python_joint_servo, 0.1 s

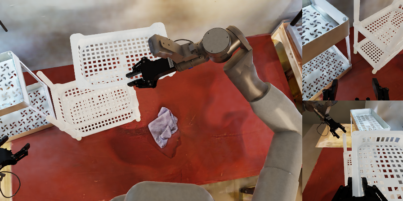R joints 74 32 -55 -89 48 37 64, 401 68 395, -16 89 -43, 98 18 1, 20. L joints 64 29 -81 -128 -41 39 -60, 253 450 253, 75 -28 -60, -35 -94 0, 70. Camera 106 21 1084, 31 -1 -95, -4 -100 0
right.servo_j([1.286, 0.557, -0.957, -1.558, 0.834, 0.647, 1.125])
right.gripper.move(0.020)
left.servo_j([1.122, 0.513, -1.411, -2.235, -0.712, 0.682, -1.053])
left.gripper.move(0.070)

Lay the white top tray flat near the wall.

right.servo_j([1.215, 0.808, -0.930, -1.609, 0.877, 0.532, 1.170])
right.gripper.move(0.000)
